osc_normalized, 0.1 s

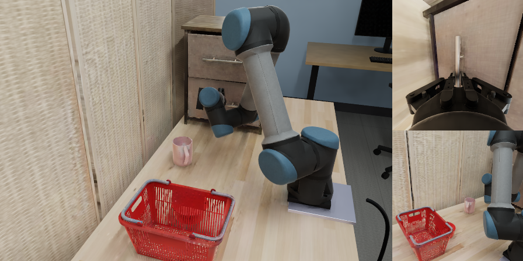R 405 -381 142, 1 -88 -47, 0 -47 88, 13. Camera 95 1011 752, 26 -85 -46, -95 -30 0

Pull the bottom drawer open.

[0.000, 0.008, 0.003, 0.002, 0.000, 0.008, 1.00]
